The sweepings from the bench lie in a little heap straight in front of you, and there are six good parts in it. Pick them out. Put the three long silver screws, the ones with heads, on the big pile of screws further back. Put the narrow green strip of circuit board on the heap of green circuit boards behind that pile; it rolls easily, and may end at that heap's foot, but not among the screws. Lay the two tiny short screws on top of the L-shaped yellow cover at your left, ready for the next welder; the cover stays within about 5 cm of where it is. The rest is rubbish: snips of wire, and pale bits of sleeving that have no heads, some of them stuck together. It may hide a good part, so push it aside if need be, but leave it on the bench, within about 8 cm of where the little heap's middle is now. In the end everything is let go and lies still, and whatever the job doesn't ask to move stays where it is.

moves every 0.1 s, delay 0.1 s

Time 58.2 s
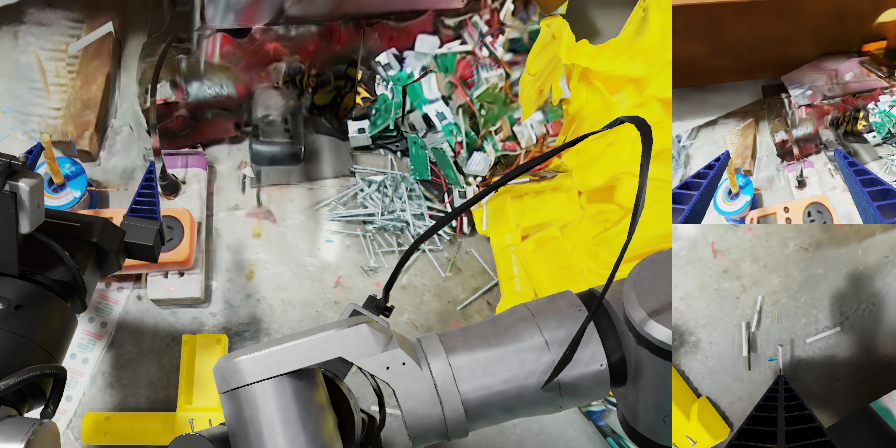C569 R501701275512597522587500451002e557619274 L448661329516526595599502483104e431656198

R507489531499495501499
R510489543498492501499
R515491556499492502499
R516495559499492502499
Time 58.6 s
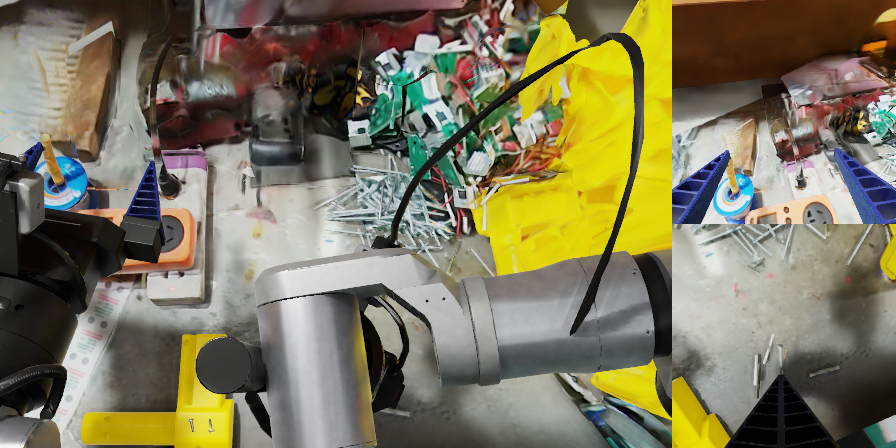C569 R505698288509597521592500461002e562614276 L448661329516526595599502483104e431656198

R518496561499493501499
R517496561498492502499
R517497561498492502499
R516498559499492502499e491502501
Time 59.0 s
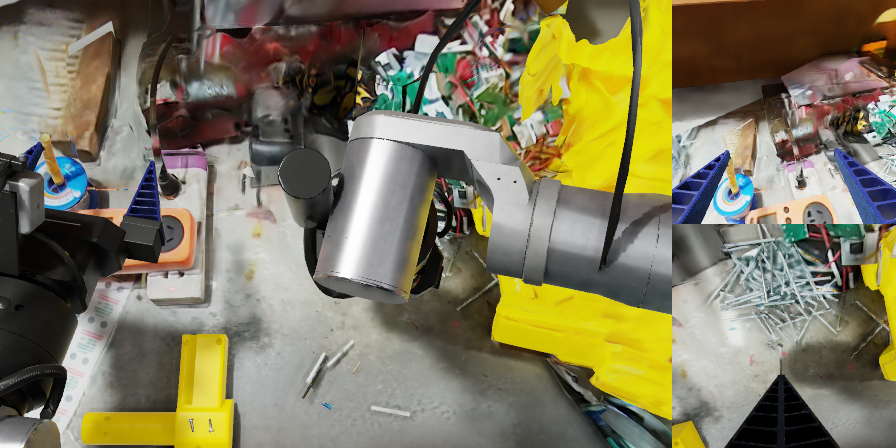C569 R513697312504598519597501476002e566609277 L448661329516526595599502483104e431656198

R509504547499494501499e483507500
R504511533499498501499
R500512518
R501509509
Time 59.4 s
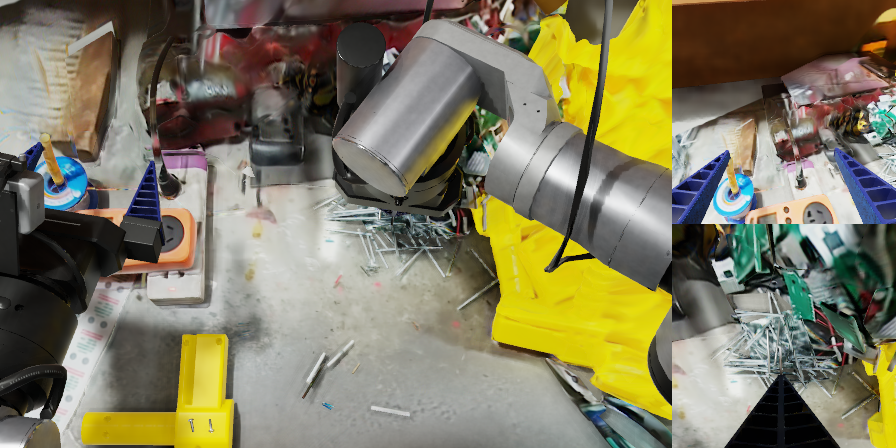C569 R518700330501598518599502485002e560611277 L448661329516526595599502483104e431656198

R499505502500500501514
R499502500499500500508
hold
hold
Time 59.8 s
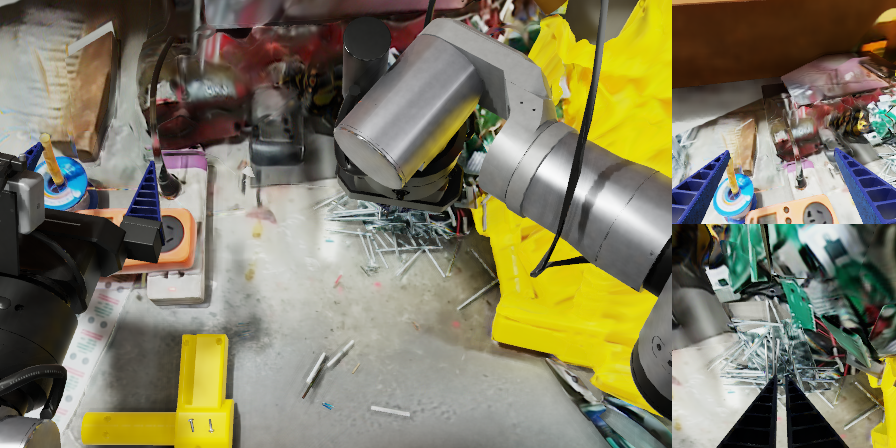C569 R517701331501598517599502485009e559612277 L448661329516526595599502483104e431656198

hold
hold
hold
hold
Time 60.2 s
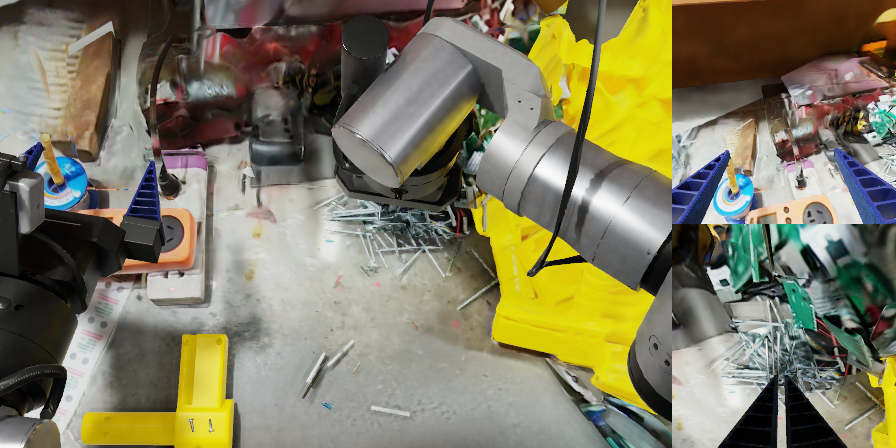C569 R517701331501598517599502485009e558611277 L448661329516526595599502483104e431656198

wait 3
R500493499
R501486497
R503477496501499500508
R505472494501499500508
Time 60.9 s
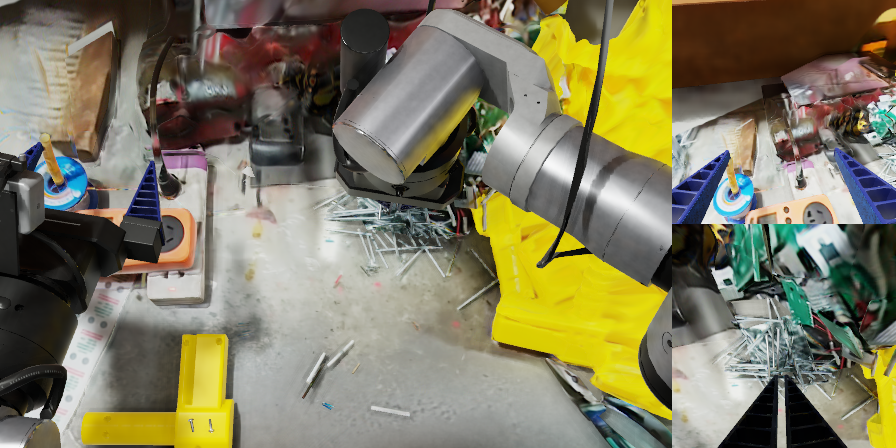C569 R518696329501598517599502484012e562609277 L448661329516526595599502483104e431656198

R508469494500499501521
R512470493500499501517
R512474495501500500521
R510477495500499500514
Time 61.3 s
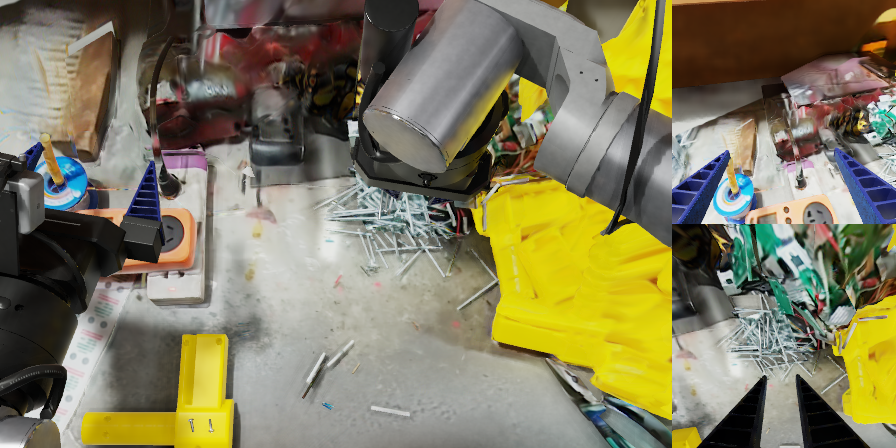C569 R522685327500598517599502484035e569604277 L448661329516526595599502483104e431656198

R507483496500499500512
R505489498501500500506e507500498
R501496498e503503499
hold
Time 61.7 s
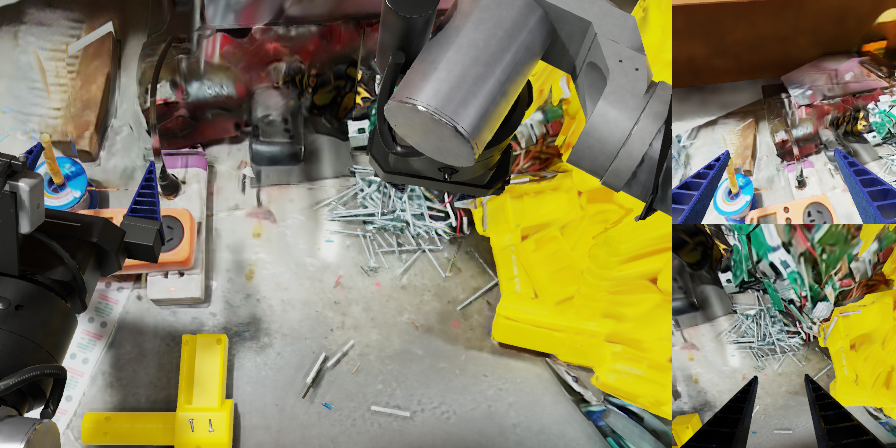C569 R524679325500598518599503485049e574601277 L448661329516526595599502483104e431656198

hold
hold
hold
hold
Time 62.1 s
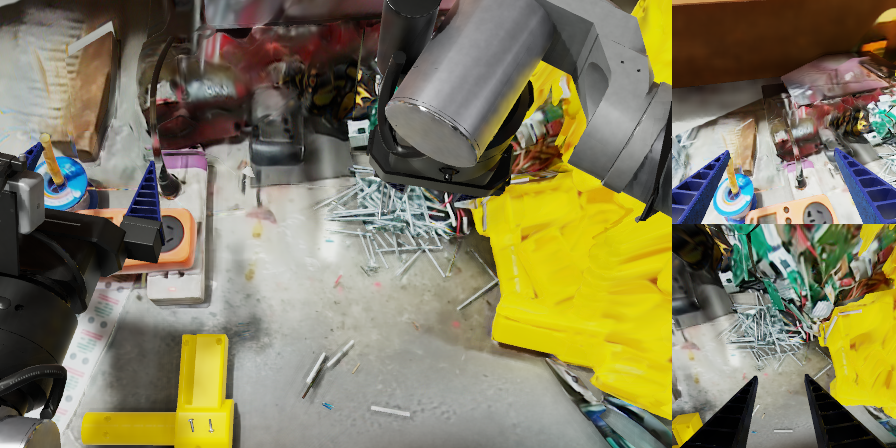C569 R524679325500598518599503485049e574602277 L448661329516526595599502483104e431656198

hold
hold
hold
hold
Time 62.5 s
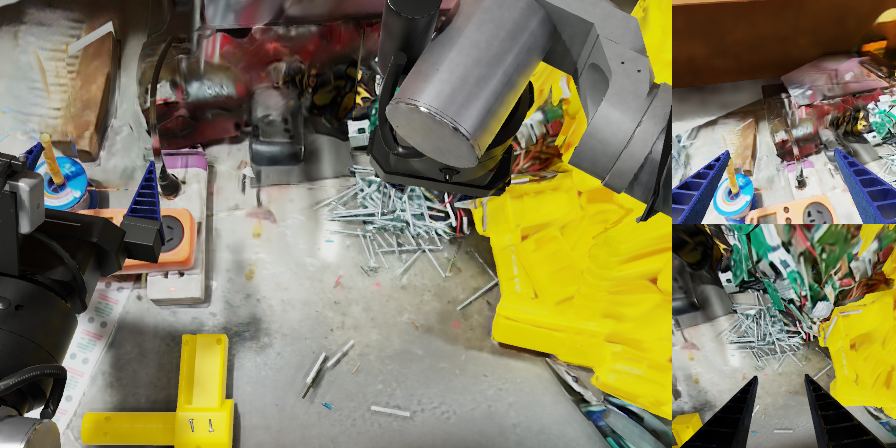C569 R524679325500598518599503485049e574602277 L448661329516526595599502483104e431656198

hold
hold
hold
hold
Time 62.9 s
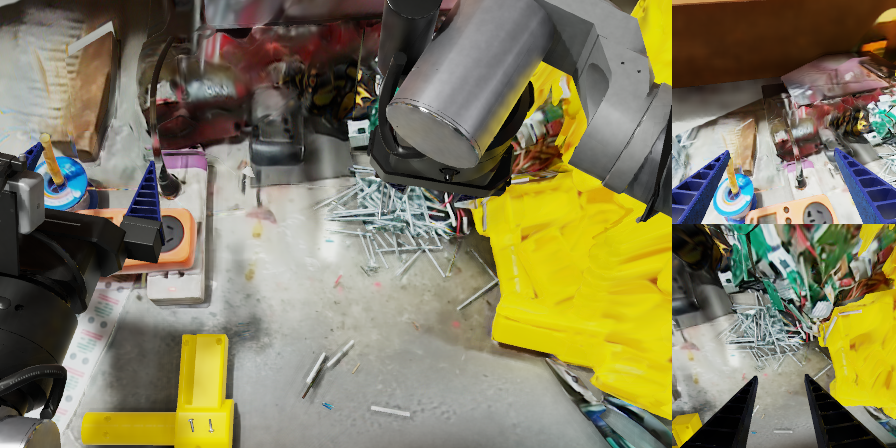C569 R525679325500598518599503485049e574602277 L448661329516526595599502483104e431656198

done
